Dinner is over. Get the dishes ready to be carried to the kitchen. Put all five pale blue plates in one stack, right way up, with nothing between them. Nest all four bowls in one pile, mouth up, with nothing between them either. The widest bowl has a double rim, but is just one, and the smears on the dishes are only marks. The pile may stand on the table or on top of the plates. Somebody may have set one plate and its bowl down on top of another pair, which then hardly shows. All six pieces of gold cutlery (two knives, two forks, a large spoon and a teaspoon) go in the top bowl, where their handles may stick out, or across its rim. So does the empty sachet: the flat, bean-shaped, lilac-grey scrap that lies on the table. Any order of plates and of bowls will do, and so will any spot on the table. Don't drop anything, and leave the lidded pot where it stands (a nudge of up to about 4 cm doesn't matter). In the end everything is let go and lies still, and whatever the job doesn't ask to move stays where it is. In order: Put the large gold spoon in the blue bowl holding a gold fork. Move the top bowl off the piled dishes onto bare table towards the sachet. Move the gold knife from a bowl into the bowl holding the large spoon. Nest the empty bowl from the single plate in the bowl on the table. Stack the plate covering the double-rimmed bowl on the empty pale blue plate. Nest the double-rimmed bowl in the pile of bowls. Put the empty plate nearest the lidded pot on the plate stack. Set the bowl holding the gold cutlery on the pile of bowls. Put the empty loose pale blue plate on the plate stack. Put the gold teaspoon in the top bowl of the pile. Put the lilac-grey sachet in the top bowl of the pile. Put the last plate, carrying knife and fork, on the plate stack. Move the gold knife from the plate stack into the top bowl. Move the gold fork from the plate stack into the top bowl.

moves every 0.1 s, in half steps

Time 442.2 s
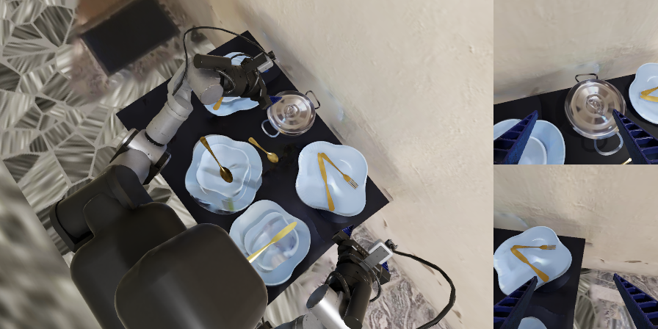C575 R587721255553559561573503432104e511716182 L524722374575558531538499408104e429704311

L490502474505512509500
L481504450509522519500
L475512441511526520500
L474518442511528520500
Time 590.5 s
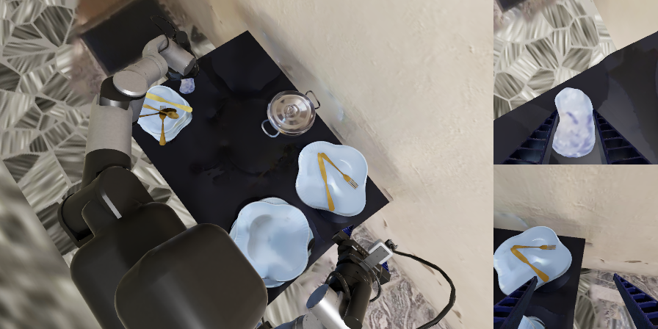C575 R587721255553559561573503432104e511716182 L441774408494594532598500517049e427672335

hold
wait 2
L500500497
L500498497
L499496499
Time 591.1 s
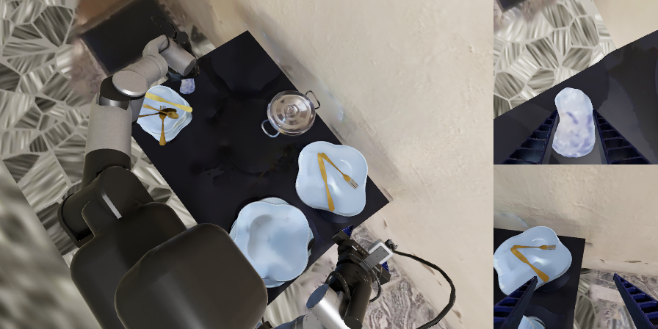C575 R587721255553559561573503432104e511716182 L441774408494595532599500517049e427672335

L497492500
L497486503
L498480504
L498476504
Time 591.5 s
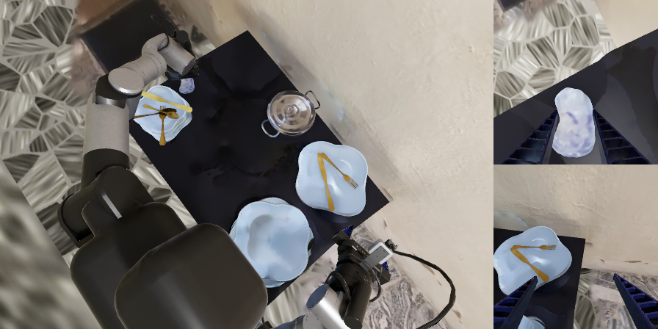C575 R587721255553559561573503432104e511716182 L441772407494595532598501517049e425670336

L498472504
L498482504
L500492506
L500496503
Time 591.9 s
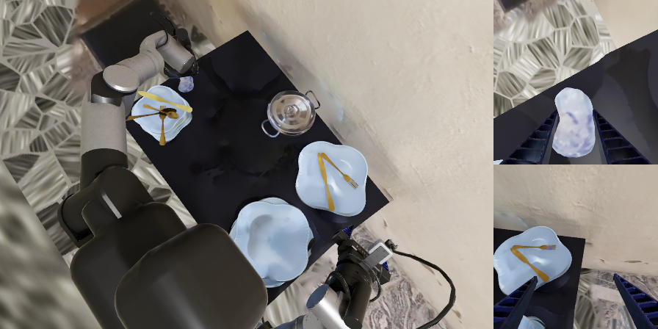C575 R587721255553559561573503432104e511716182 L441769407494595532599501517049e423668336

L501496504
L500494506
L498494507
L500496503
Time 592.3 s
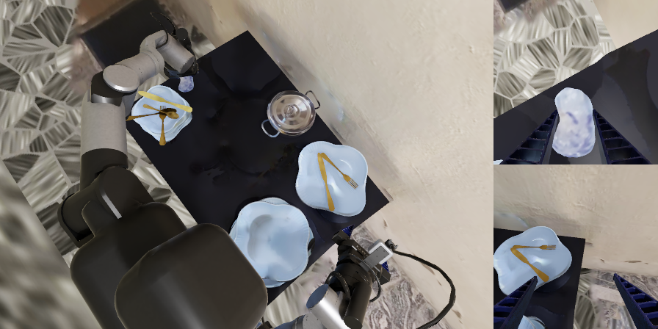C575 R587721255553559561573503432104e511716182 L441769408494595532599501517049e423667336

L500496503
hold
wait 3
L499478496500496500500
L499454493
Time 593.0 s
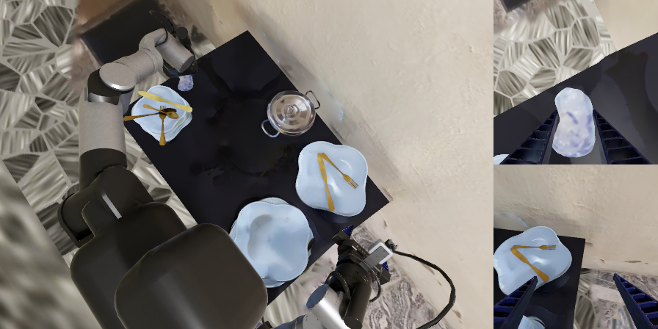C575 R587721255553559561573503432104e511716182 L440765408493594532598501519049e421665336

L499444493499496501500
L502448487499496501500
L498448483500492503500
L494450476500490503500
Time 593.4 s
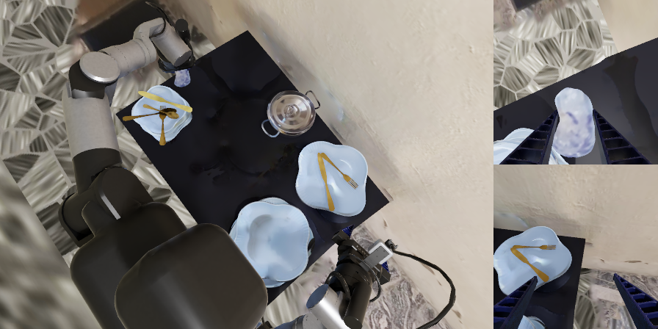C575 R587721255553559561573503432104e511716182 L439754405490594531597502525049e416655337

L491458464499488501500
L487464457498484504500
L481472450497482506500
L484476447497482506500
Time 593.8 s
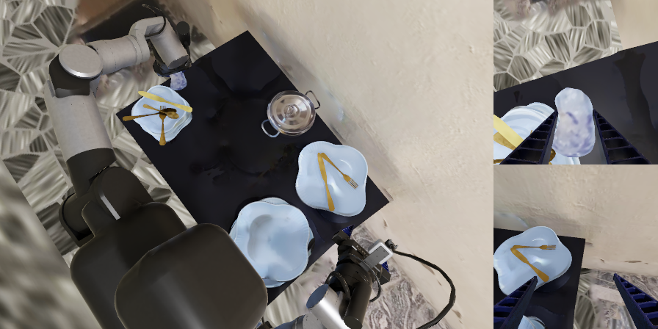C575 R587721255553559561573503432104e511716182 L436747396483594529592505538049e410646336

L478480447497482506500
L478484444497482503500
L474488442498480504500
L472492441497482506500
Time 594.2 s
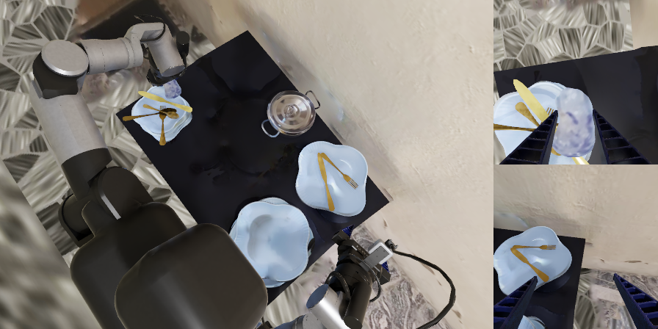C575 R587721255553559561573503432104e511716182 L431743385476594524585508552049e406640334

L474498442497484506500
L471500442497484506500
L470502441497484506500
L471504445498484504500
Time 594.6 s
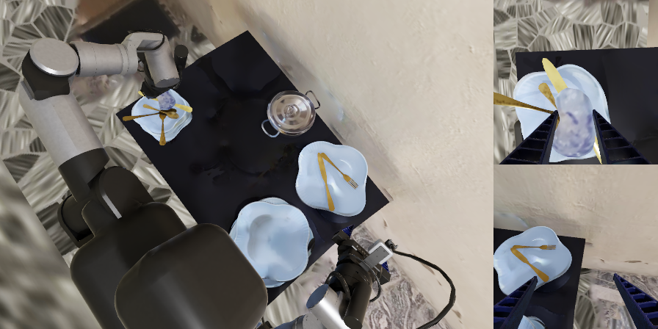C575 R587721255553559561573503432104e511716182 L426743374470593520577511562049e403636332

L481504465497492503500
L484504471497494503500
L484504468499490501500
L483506467499492501500
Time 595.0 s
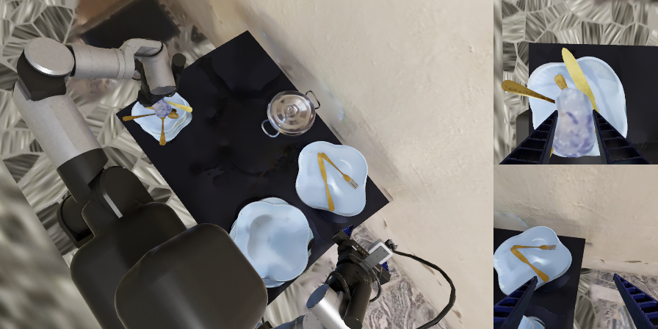C575 R587721255553559561573503432104e511716182 L422743368468593517573513567049e402634331

L488504478
L492510486499498501500
L495514488
L495514488
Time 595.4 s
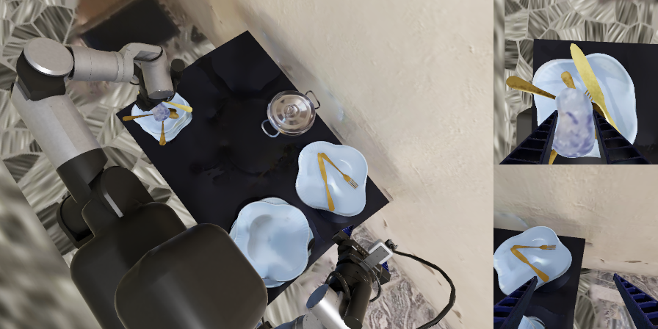C575 R587721255553559561573503432104e511716182 L421745365467593516572514568049e401634330

L496514490
L496514490500498500500
L496516487
L497512491
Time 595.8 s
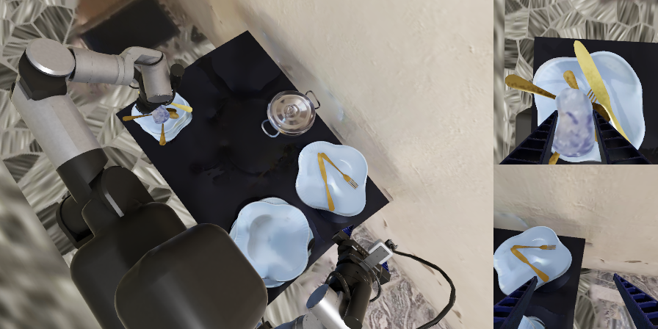C575 R587721255553559561573503432104e511716182 L420747364467593516571513569049e401635331

L499506493
hold
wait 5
R500516506505502514500 L500510500
R500534511510504529500 L499520499
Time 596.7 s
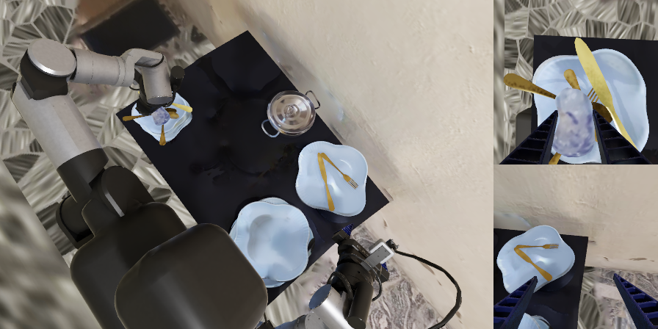C575 R586723256549561562573510432104e512716182 L420749363467593516571513569049e402636331

R502544511513506534500e533494486 L500526497
R502548511511506536500e536492474 L499526499
R503552509509504533460 L499514499500500500514
R501550513511504533460 L499504499499500501508
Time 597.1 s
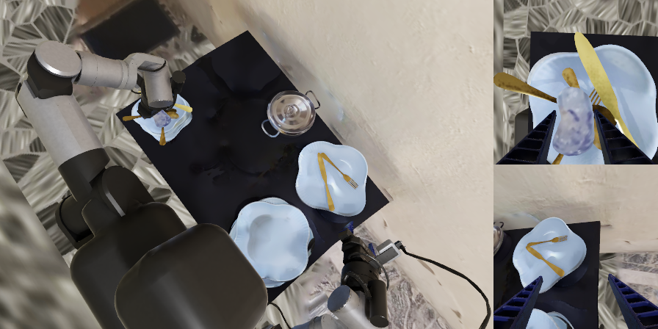C575 R586733259535566566565534432080e518714181 L419753363467593516571514569056e402637331

R501544510510506529460e525492483 L504470499
R503536509509504524460e529490470 L509440497
R498536507506502521472 L513426502
R500524506502502514489 L511454500
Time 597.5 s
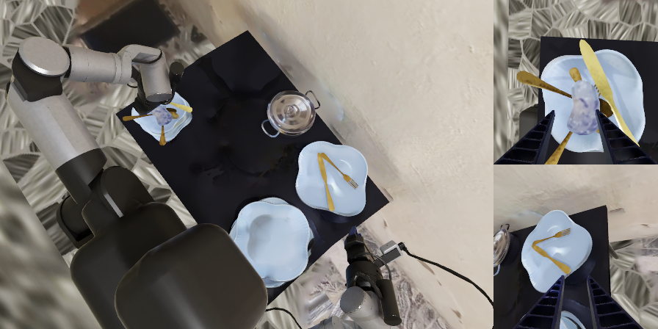C575 R586740261526567570556548433031e522713178 L420742362466593515571515569058e401632329

R500528508505504520500e522492485 L507482502
R499540514512504530500e527488485 L504496499
R498554513510504534500 L504498502
R499552514511506536500 L504498502
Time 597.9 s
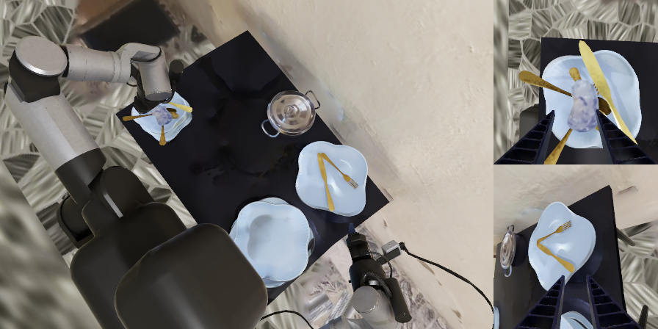C575 R585748264513566574542564436031e526712178 L420741362466593515571515569058e400631329

R501548516513506534500 L504498502
R502550514513506534500e534488510
R504548516511506533500e536484510
R504546510507504529500
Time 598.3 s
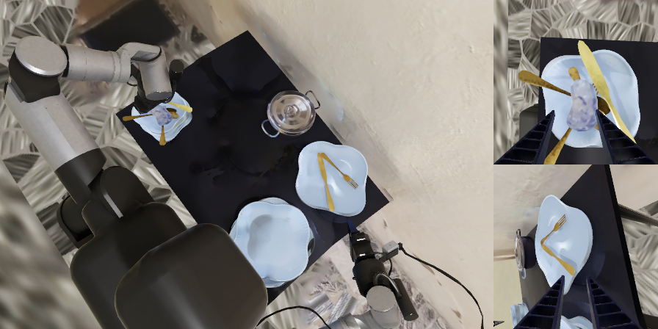C575 R585758267501560580523577441031e532710181 L421741362467593515571514569058e400631329

R501532510506502521500
R505524506504502516500
R504520504504502513500
R503518503502502511500
